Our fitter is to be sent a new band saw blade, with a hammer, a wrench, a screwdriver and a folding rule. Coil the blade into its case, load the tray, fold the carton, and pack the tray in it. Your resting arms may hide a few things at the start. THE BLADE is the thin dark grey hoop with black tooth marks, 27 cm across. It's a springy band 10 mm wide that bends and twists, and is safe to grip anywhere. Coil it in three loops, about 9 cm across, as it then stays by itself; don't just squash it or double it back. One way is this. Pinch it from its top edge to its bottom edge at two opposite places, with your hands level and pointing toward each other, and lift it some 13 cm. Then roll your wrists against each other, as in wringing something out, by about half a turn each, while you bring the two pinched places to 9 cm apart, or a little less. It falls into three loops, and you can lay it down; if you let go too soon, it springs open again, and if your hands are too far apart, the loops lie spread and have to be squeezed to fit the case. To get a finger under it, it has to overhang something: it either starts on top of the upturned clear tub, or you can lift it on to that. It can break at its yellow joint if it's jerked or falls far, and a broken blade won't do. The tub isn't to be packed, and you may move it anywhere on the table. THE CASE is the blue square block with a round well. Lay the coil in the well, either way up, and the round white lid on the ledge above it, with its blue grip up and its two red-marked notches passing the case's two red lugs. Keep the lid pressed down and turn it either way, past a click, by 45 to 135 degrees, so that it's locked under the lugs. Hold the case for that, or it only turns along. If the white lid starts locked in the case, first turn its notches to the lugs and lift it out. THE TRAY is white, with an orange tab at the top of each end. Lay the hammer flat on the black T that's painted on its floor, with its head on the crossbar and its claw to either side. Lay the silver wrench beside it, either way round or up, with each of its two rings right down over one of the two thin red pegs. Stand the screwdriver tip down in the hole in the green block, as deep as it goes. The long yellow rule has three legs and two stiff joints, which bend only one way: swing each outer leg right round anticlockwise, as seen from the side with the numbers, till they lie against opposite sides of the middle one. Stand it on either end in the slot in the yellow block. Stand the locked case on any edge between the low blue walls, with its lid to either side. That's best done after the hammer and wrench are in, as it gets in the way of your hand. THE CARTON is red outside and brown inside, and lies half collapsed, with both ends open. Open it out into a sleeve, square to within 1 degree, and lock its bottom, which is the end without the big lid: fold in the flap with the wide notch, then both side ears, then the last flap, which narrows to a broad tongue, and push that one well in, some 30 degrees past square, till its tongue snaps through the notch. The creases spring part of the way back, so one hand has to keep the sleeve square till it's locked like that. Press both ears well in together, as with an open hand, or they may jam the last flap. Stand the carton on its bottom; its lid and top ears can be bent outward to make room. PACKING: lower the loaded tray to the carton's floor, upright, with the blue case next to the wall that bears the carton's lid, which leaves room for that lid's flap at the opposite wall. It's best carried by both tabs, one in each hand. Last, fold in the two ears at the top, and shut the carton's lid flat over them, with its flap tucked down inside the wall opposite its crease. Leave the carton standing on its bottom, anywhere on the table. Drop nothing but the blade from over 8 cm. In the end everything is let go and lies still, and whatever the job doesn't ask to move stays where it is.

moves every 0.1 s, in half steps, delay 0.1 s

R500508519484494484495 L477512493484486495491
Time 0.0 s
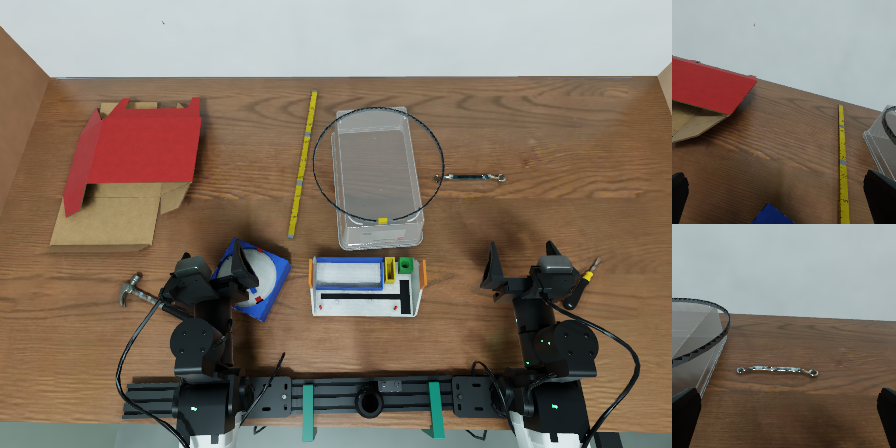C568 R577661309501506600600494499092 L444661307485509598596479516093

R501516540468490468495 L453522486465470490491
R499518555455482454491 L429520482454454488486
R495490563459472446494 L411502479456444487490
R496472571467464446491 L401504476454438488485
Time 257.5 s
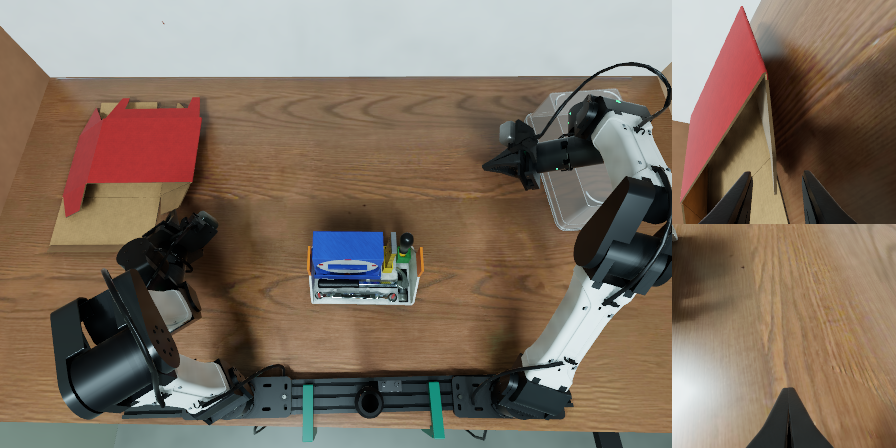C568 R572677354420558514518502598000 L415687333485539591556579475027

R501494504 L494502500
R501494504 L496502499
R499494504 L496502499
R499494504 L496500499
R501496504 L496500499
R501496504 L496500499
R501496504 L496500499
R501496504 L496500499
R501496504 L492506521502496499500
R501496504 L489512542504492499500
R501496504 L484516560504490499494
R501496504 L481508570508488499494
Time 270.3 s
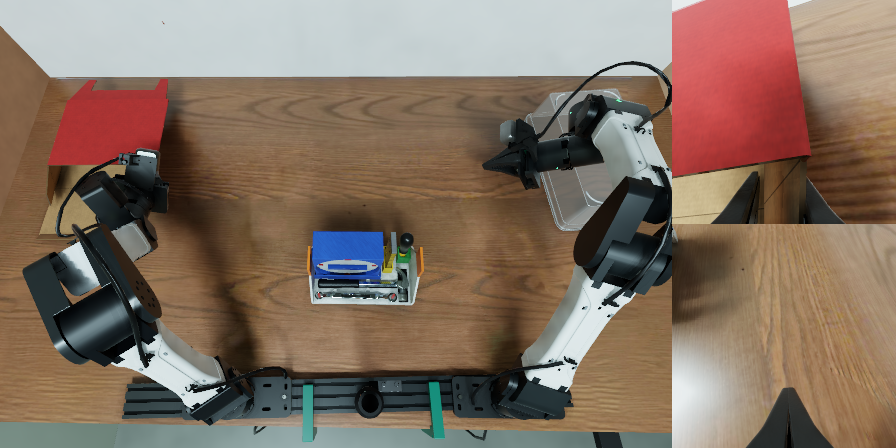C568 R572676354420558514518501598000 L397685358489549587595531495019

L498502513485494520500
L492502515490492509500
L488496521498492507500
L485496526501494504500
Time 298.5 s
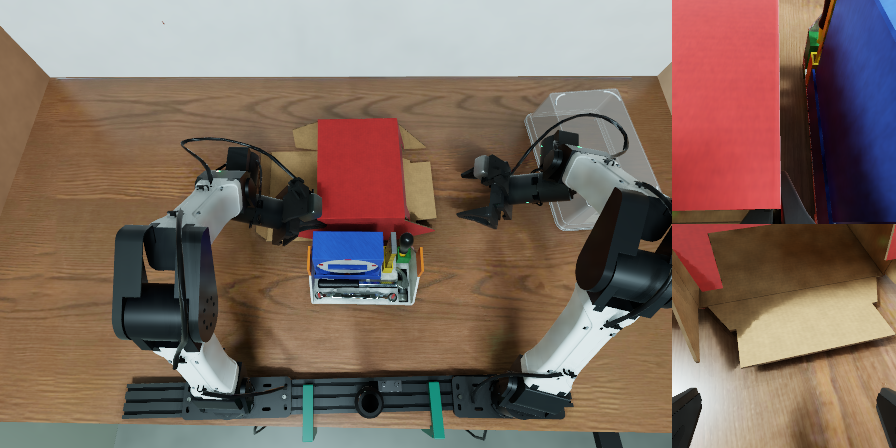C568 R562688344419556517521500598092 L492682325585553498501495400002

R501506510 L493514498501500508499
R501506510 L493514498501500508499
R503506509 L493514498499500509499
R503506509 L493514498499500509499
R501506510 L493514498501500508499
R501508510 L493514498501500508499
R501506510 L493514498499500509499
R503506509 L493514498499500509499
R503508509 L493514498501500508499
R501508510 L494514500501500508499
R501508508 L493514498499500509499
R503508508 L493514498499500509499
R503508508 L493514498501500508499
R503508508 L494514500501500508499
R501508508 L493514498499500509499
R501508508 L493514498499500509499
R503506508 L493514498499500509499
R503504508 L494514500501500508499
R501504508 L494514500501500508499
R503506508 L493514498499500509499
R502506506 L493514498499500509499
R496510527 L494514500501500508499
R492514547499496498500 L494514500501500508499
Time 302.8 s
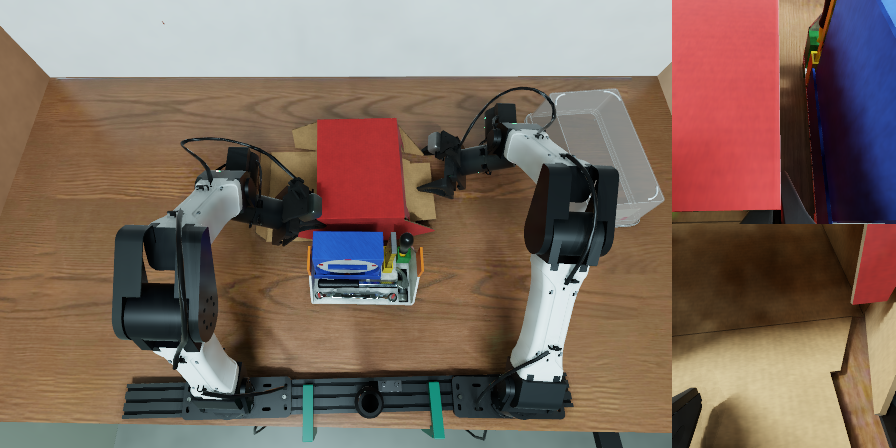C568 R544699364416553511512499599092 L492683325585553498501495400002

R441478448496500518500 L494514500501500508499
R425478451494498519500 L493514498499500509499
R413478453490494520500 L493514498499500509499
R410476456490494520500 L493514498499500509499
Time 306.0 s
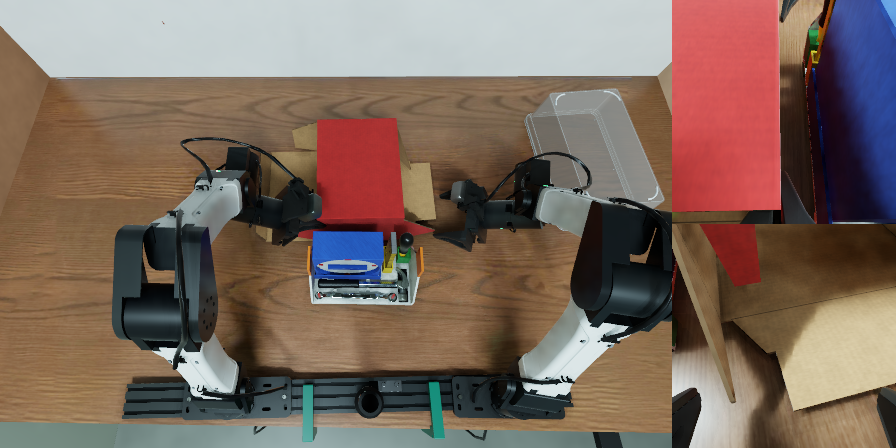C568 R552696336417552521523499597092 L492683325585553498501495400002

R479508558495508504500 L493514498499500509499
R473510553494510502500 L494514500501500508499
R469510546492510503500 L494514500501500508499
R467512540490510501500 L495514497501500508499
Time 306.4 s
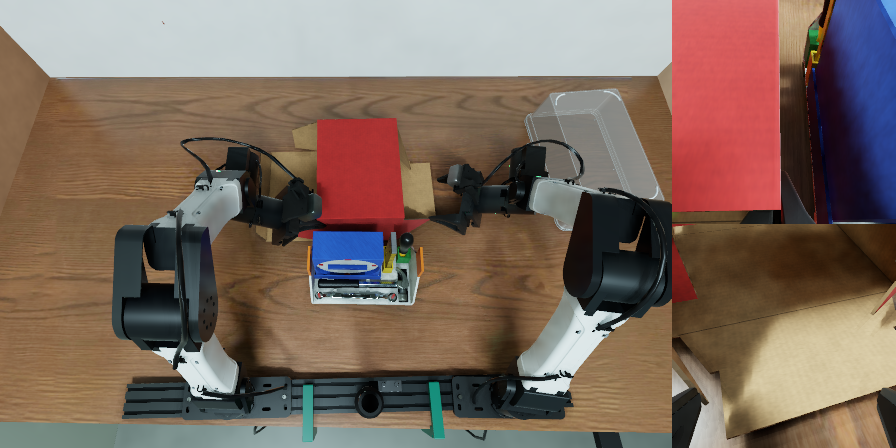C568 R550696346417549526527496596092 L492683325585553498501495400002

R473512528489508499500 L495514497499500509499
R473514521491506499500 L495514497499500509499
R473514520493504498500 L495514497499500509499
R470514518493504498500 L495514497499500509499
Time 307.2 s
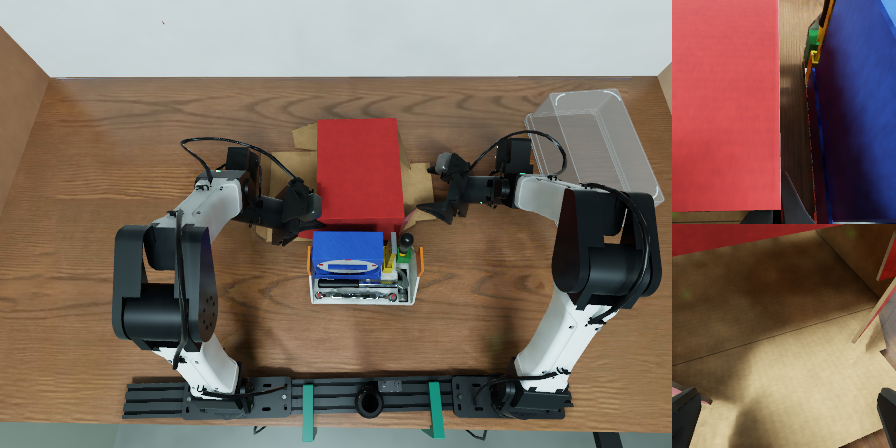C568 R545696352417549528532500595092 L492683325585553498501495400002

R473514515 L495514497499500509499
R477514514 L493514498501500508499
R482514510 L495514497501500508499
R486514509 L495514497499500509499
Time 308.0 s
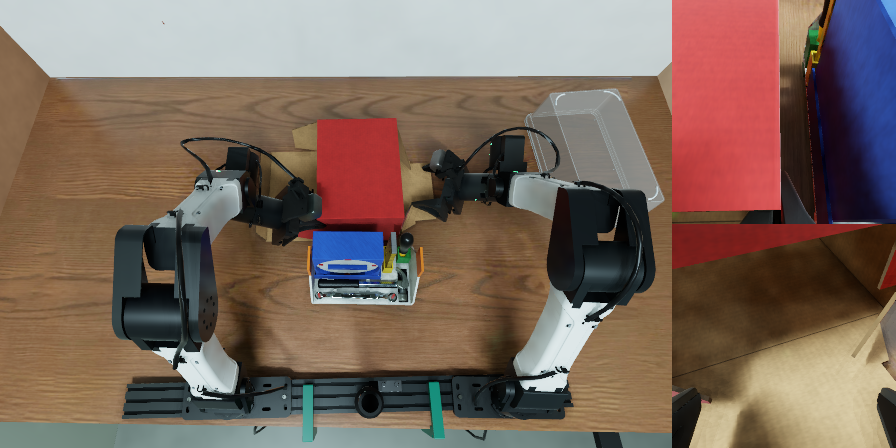C568 R542696353417549528532501595092 L492683325585553498501495400002

R491512503 L496514499501500508499
R491512503 L494514500501500508499
R491512503 L495514497501500508499
R491512503 L495514497501500508499
R491512503 L495514497501500508499
R491512503 L495514497501500508499
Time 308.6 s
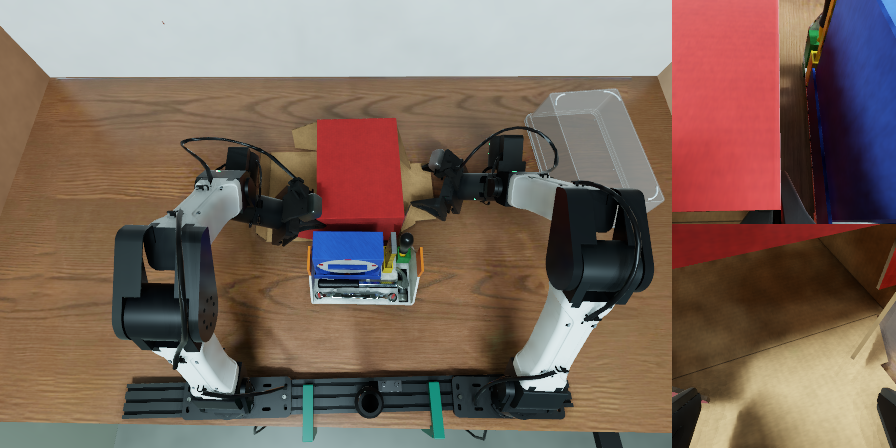C568 R542696354418549528532501595092 L492683325585553498501494400002

R494510502 L495514497501500508499
R497510499 L495514497501500508499
R499508498 L495514497501500508499
R499506496 L495514497501502508499
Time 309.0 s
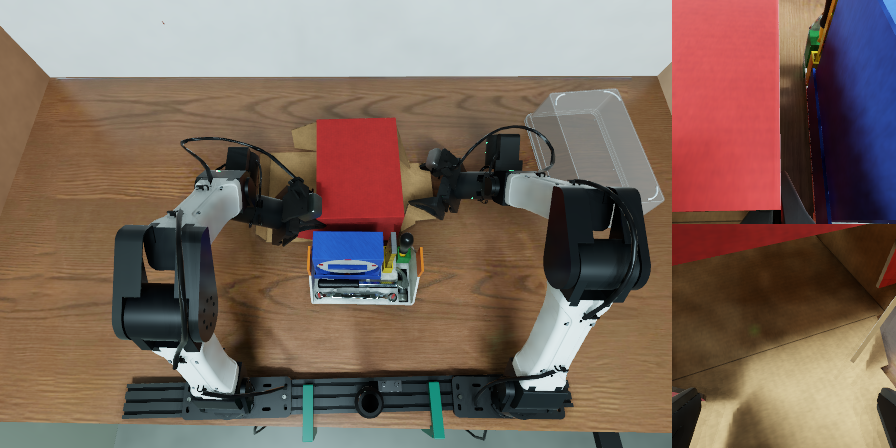C568 R541697355418550528532500595092 L492683325585553498501494400002

R499506496 L495514497501502508499
R499506496 L495514497503502508499
R499506496 L495514497503502508499
R499506496 L495514497501502508499
R499506496 L495514497501502508499
R499504496 L495514497503502508499
R499504496 L495514497503502508499
R499504496 L495514497501502508499
R499504496 L495514497501502508499
R499504496 L495514497503502508499
R499504496 L495514497503502508499
R486504496501494502500 L495514497501502508499
R475504494499488504500 L495514497501502508499
R465500495501480508500 L495514497503502508499
R461490496506476511500 L495514497503502508499
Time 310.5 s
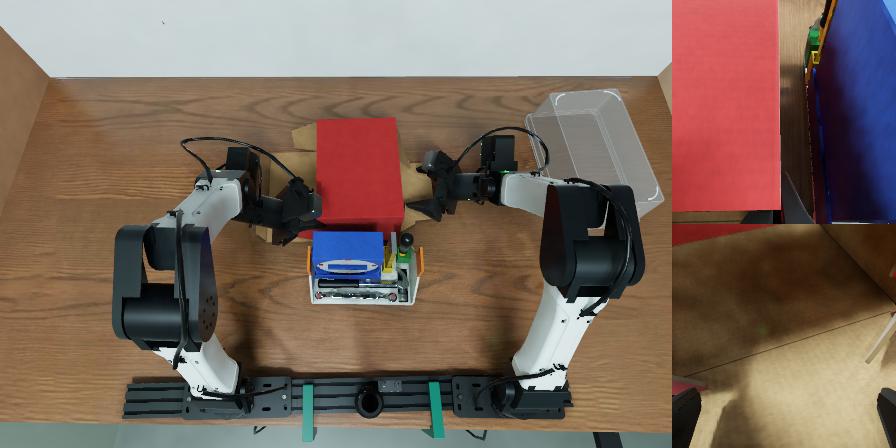C568 R539700353418552524530503595092 L492683325585553498501494400002

R460476505512470517500 L497512497503502508499
R454474502511466522500 L499510496502502506499
R452472501513464525500 L501510496504504505499
R447470499514464529500 L503508495503504503499
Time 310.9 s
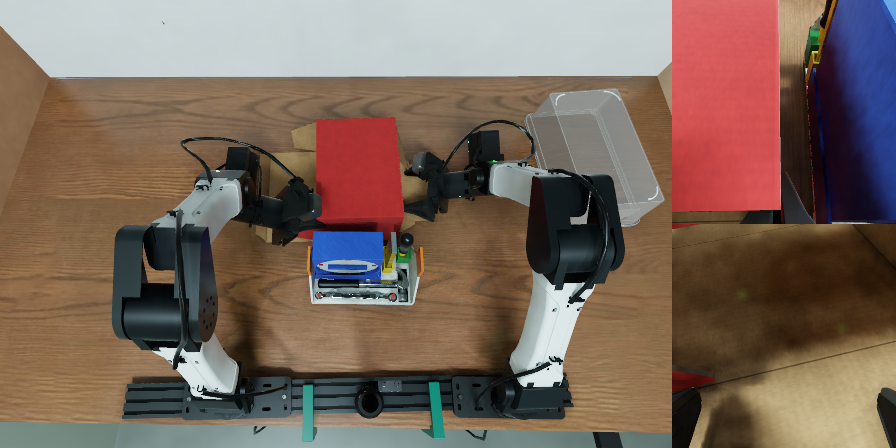C568 R534702353414549513518506598092 L492683325584553498502493400002

R444470497514470529500 L504506494505504503499
R444468497514474529500 L506504494504506501499
R446468497509480528500 L508504493506506500499
R448468496508482529500 L509502495506506500499
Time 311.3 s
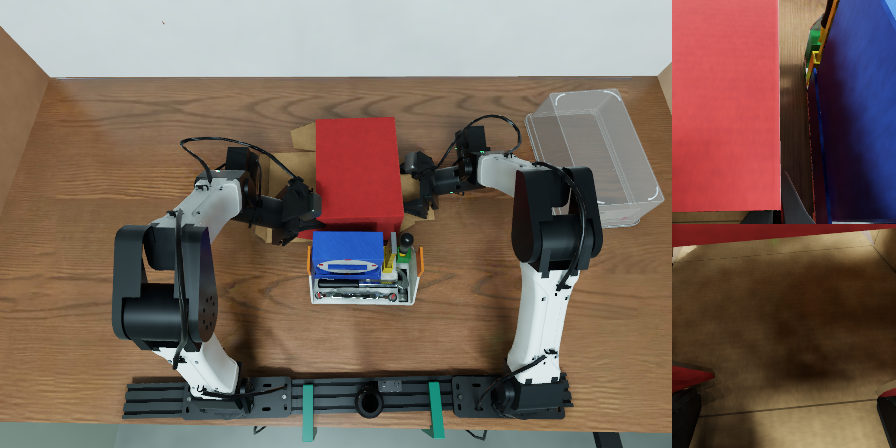C568 R528702354409541503505503600092 L492683325584553498502493400002

R458468495504486526500 L511500494506508498499
R469468496502490520500 L513498494508508497499
R499466496503492514500 L507502496506506500499
R523466499503492509500 L501506496505504503499
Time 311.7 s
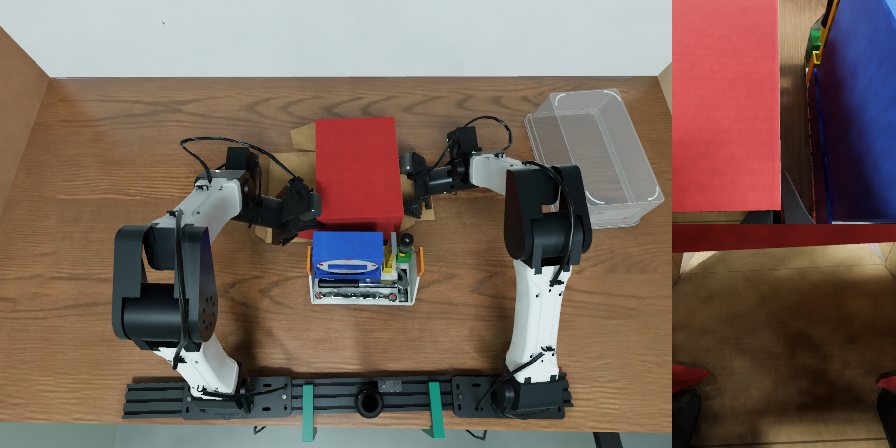C568 R524702353407536499500503600092 L492683325584553498502493400002

R543464503506494506500 L497510497504502505499
R563466511515498506500 L493514498503502508499
R573468518518500503500 L495514497503502508499
R583470523521502499500 L495514497503502508499
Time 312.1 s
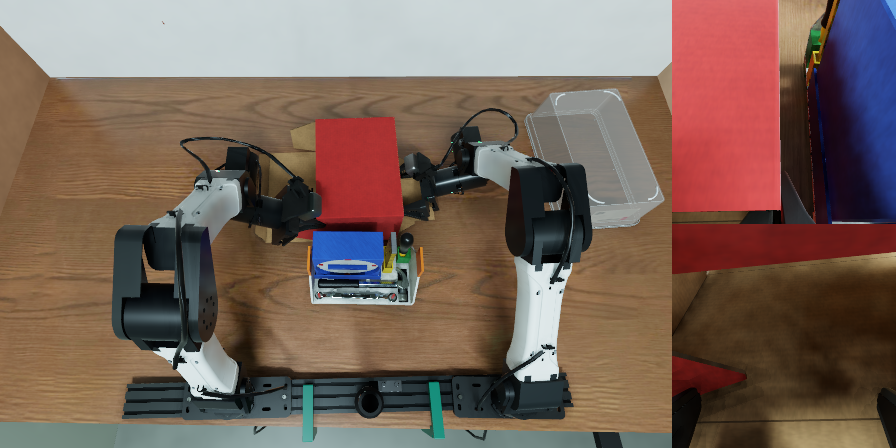C568 R529700350407537493496510599092 L492683325584553498502493400002

R590470519522508495500 L497514497503502508499
R596468510520512491500 L497514497503502508499
R575468505515512493500 L497514497503502508499
R573458493512516492500 L497514497503502508499
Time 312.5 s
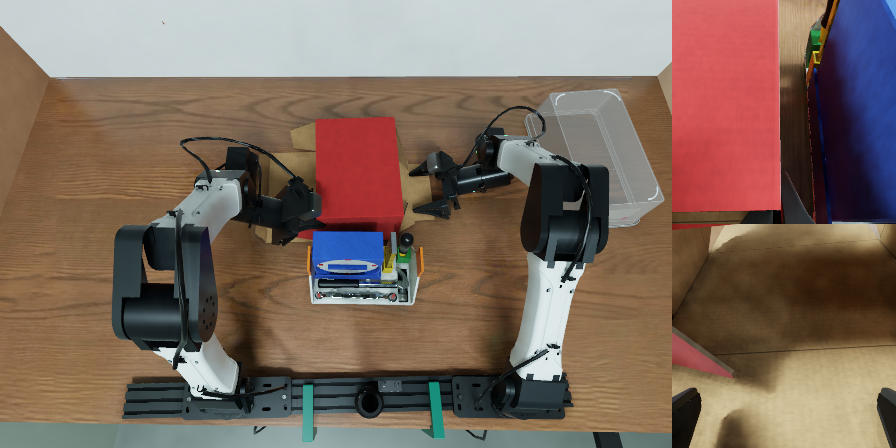C568 R541700351409540497500506600092 L492683325584553498502493400002

R570448489511516490500 L496514495503502508499
R571442493511518490500 L495514497503502508499
R569446498512518492500 L495514497503502508499
R558454496510516492500 L497514497503502508499
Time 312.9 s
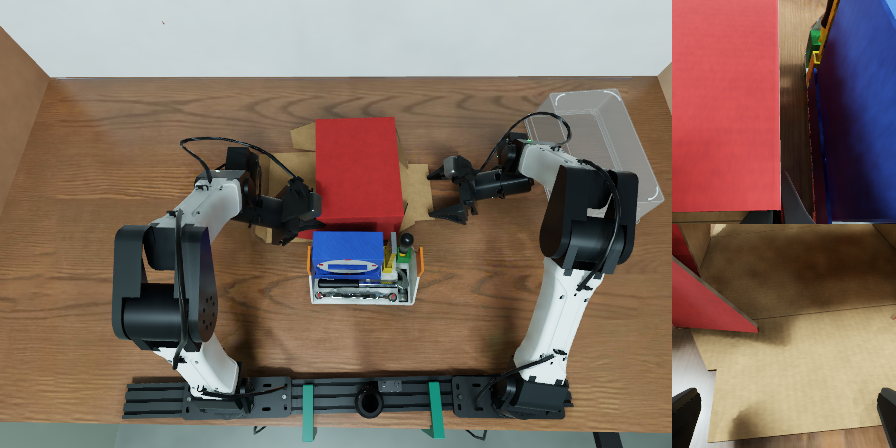C568 R550698348411545503506505600092 L492683325584554498502493400002

R549458494507514496500 L497514497503502508499
R543458496507512496500 L496514495503502508499
R540458499508512497500 L495514497503502508499
R538458500508512497500 L495514497503502508499
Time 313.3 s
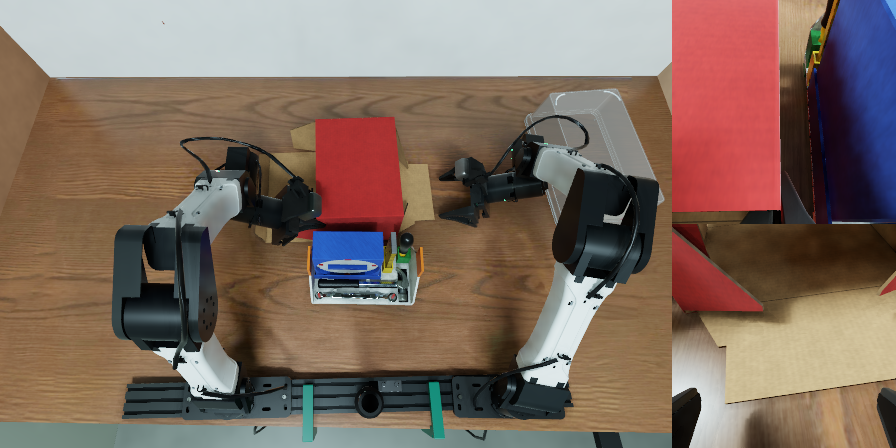C568 R555697347413549507510504599092 L492683325584554498502493400002

R535458499508512497500 L497514497503502508499
R536458501508512497500 L497514497503502508499
R534458501508512497500 L495514497503502508499
R530460503508510499500 L494514496503502508499
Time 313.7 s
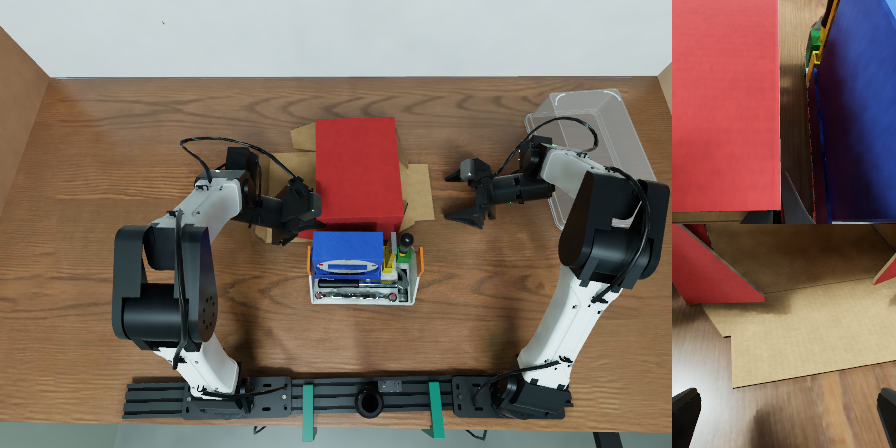C568 R557696346414550509513504599092 L492683325584554498502493400002

R524462503506508500500 L497514497503502508499
R520464504507508502500 L497514497503502508499
R518464504509508501500 L496514495503502508499
R518464504507508502500 L495514497503502508499
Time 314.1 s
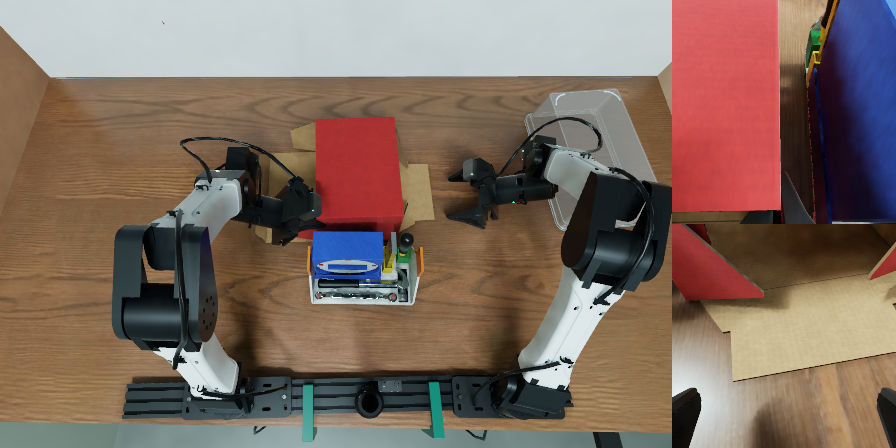C568 R558696346415551510514504599092 L492683325584554498502493400002

R520462502507506502500 L496514495503502508499
R518462504509506501500 L495514497503502508499
R519462506509506501500 L496514495503502508499
R519462506509506501500 L497514497503502508499
R519460506509506501500 L496514495503502508499
R519460506509508501500 L495514497503502508499
R519460506509506501500 L496514495503502508499
R518460504509506501500 L497514497503502508499
R519462506509506501500 L495514497503502508499
R519462506509506501500 L496514495503502508499
R519460506509506501500 L497514497503502508499
R519460506509506501500 L497514497503502508499
R519460506509506501500 L495514497503502508499
R519460506509508501500 L495514497503502508499
R519460506509508501500 L497514497503502508499
R516466503507506502500 L495514497503502508499
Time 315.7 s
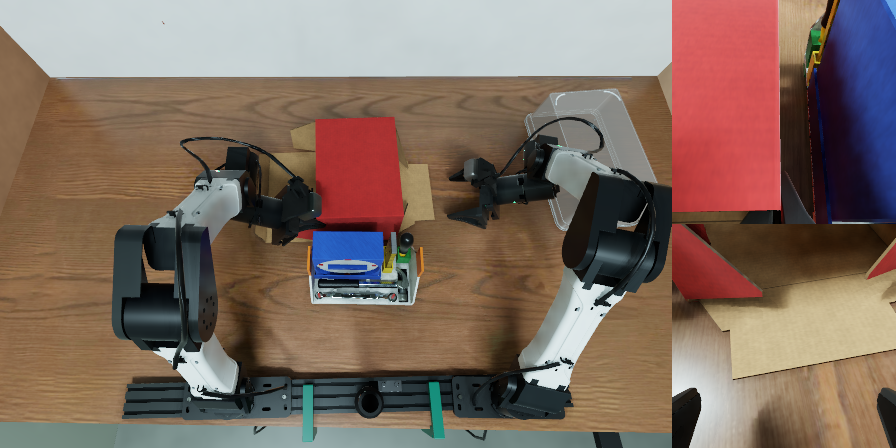C568 R559695346415552511515503599092 L492683325584554498502493400002

R511476501503504503500 L496514495503502508499
R511480501503504503500 L496514495503502508499
R511480501505504503500 L497514497503502508499
R511480501503504503500 L496514495503502508499
R511480501503504503500 L496514495503502508499
R511480501503504503500 L495514497503502508499
R512480498479520507485 L497514497503502508499
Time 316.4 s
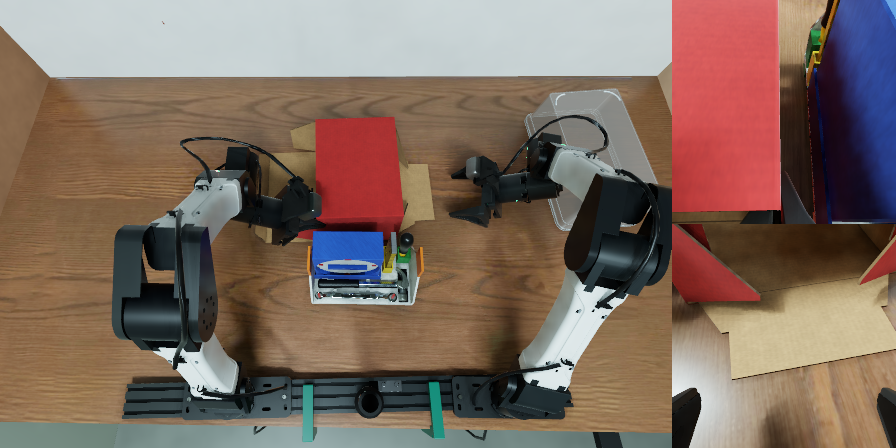C568 R560694346415552512515502599092 L492683325584554498502493400002

R513482494454536509485 L497514497503502508499
R513484489432550512476 L497514497503502508499
R513484489420558512483 L495514497503502508499
R514482491414562514476 L494512494503502503499
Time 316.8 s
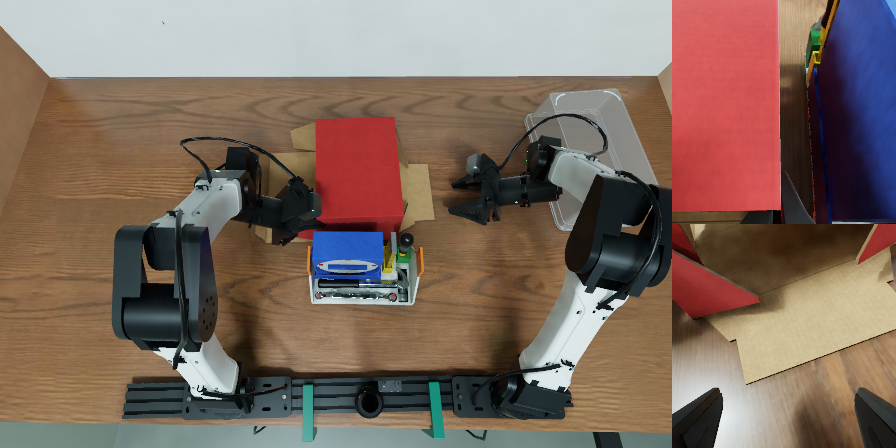C568 R560695345415552512528525593065 L492683325584554498502493400002

R514484491411564512483 L491512492502502499499
R516484491410566513476 L491512490501500496499
R516484491409566511483 L488512489502500493499
R516484492409566511476 L485512488501500489499
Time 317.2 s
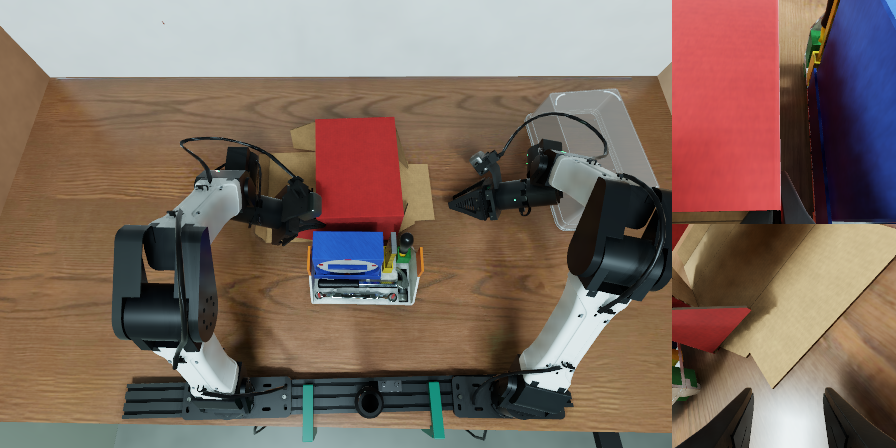C568 R560696343417554512549562561033 L492683325585553498502493400002

R516486492409566511483 L487510485499498485499
R514490491419560510480 L491510486500500487499
R511492490427554509487 L493512485499500492499
R504500494450540508500 L496512487498502494499
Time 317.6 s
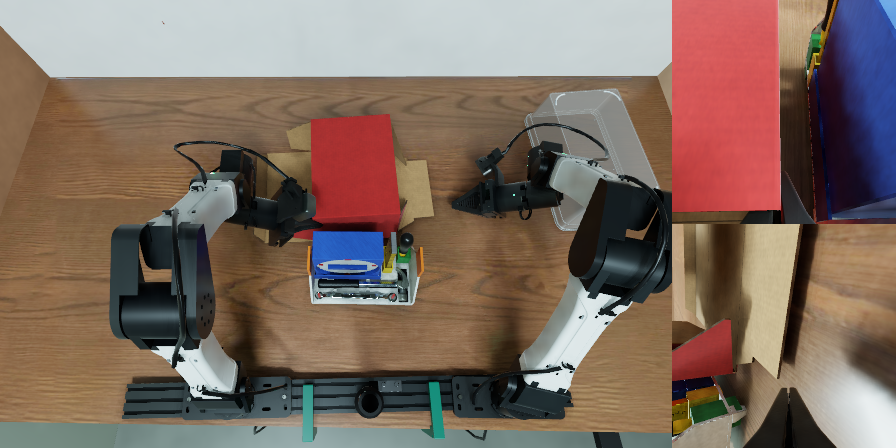C568 R560697342418556511557581512001 L491682325587550499503494400002

R499508498472528505500 L496512487
R493516498486516503500 L496512487
R490520495491510503500 L496512489
R492510496494506502500 L498512488
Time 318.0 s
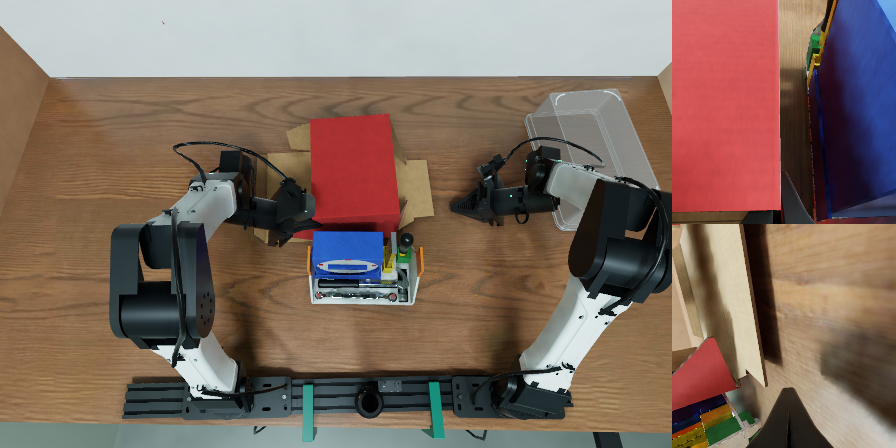C568 R561700342419557514556582492000 L490682325587549500503494400002

R494506494 L498512488
R496502493 L498512488
R498502494 L498512488
R498502494 L498512488
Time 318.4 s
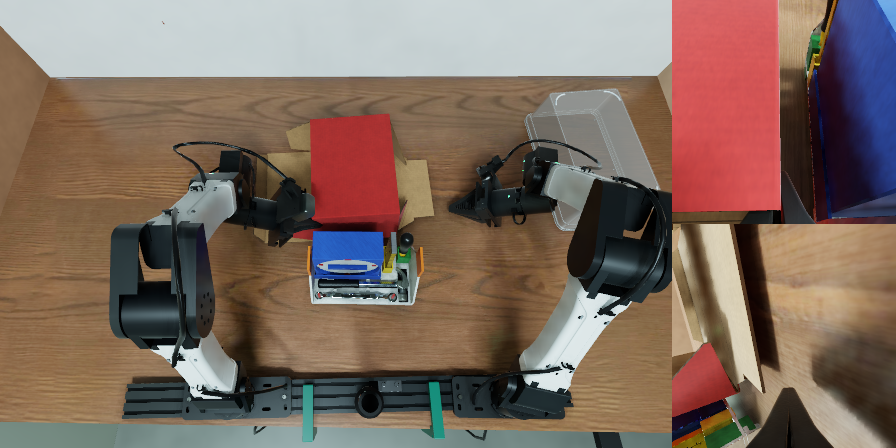C568 R560701342419557514556582489000 L490682325587549500503494400002

R498502494 L498512488
R498502494 L498512488
R498502494 L498512488
R499502496 L498512488
R499500496 L498512488
L498512488
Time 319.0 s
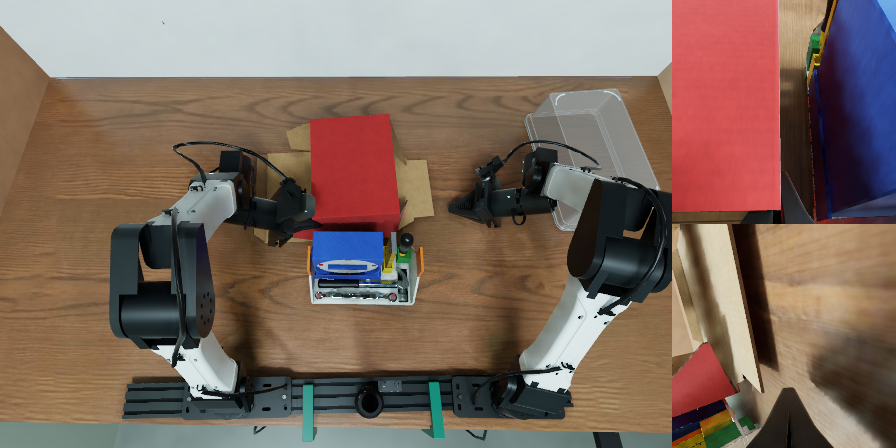C568 R560701342419557514556582489000 L490682325587549500503494400002

L498512488
L498512488
L498512488
L498512488
L498512488
L498512488
L498512488
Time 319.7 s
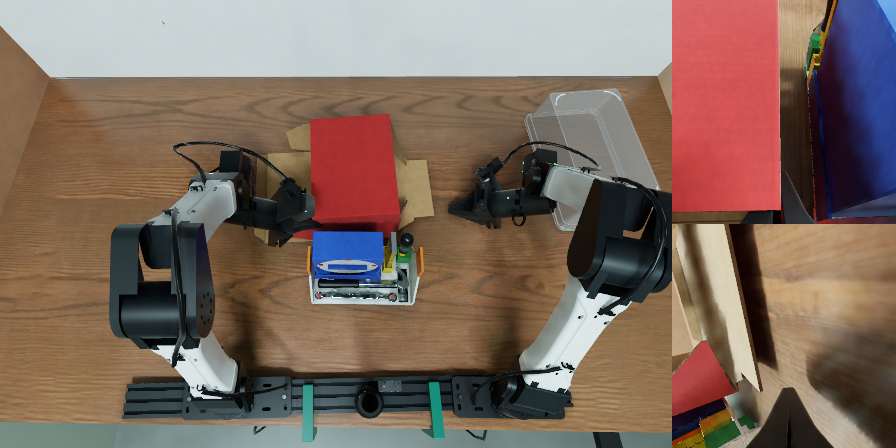C568 R560701341419557514556582489000 L490682325587549500503494400002

L498512488
R494500502 L496510489500502494499
R491504503503498501500 L496508489503502491499
R484506503 L494508489505502490499
R482508504 L494506489506502487499
R479508501 L496506489505502490499
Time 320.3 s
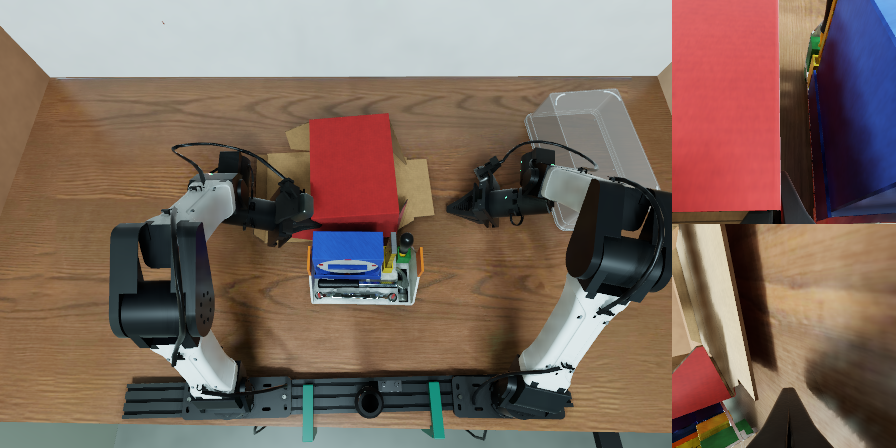C568 R559702342419557514557582491000 L490682325588548500503494400002

R478508499 L497506491505502490499
R473506496495500504500 L499506490504502492499
R469502496 L499506490504502492499
R467500496 L499506490504502492499
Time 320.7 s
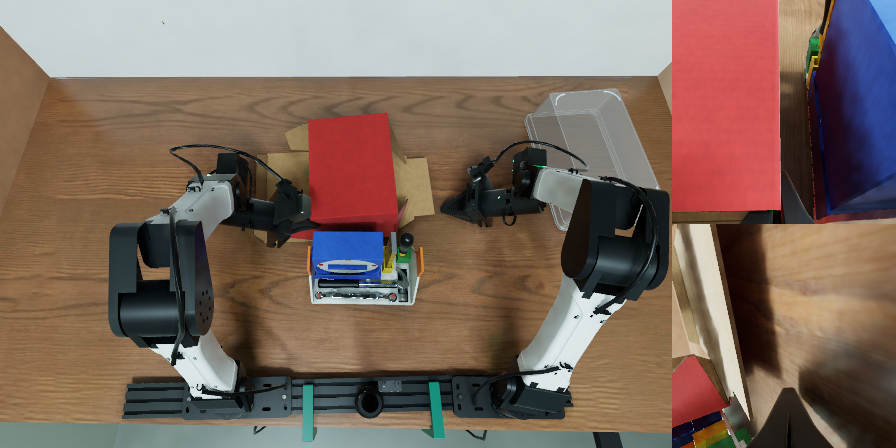C568 R555703342419557514557582492000 L490682325588547500503495400002

R467498496 L499506490504502492499
R472492499 L499506490504502494499
R482492497 L499506490504502494499
R487492498 L499506490504502494499
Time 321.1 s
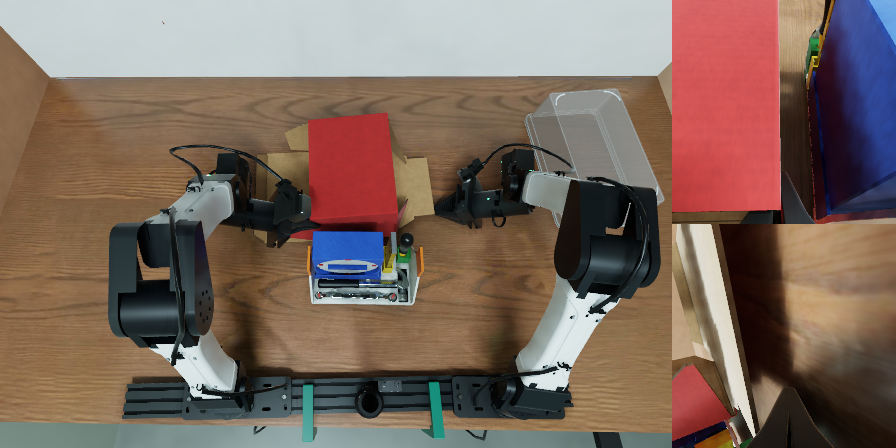C568 R550704342418555513555583491000 L490682325589546500503495400002

R485492501 L499506490504502494499
R483492499 L499506490504502494499
R483492499 L499506490504502494499
R483492499 L499506490504502494499
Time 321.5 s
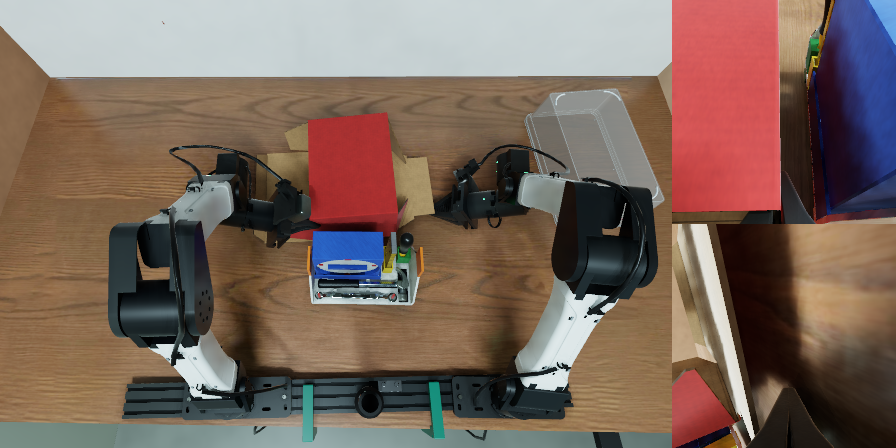C568 R548704342418555513554583490000 L490682325589546500503495400002

R487492500 L499506490503502495499
R492492501 L499506490503502495499
R496492501 L499506492503502495499
R498492501 L499506490503502495499
